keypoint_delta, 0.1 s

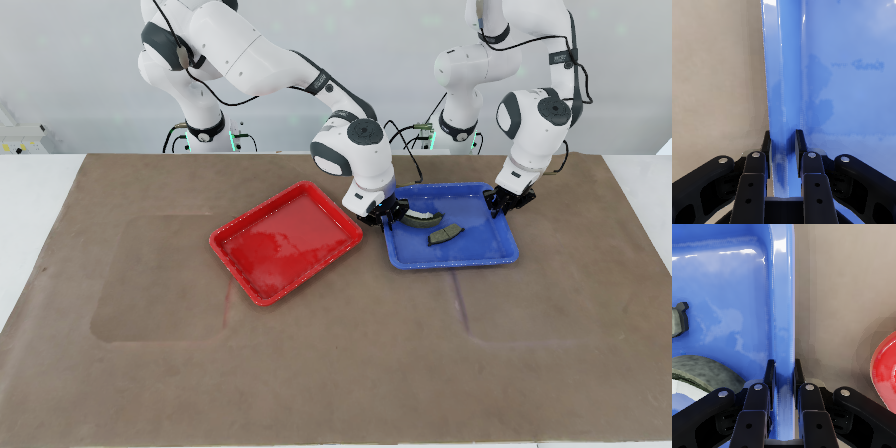R 153 860 614, 25 97 2, -96 25 -7, 18. L 464 862 666, 1 100 0, -100 1 -5, 22. Camera 897, 2 81 58, 100 -2 0

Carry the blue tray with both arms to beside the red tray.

R505510496483505501517496503 L503507502518499500475501499
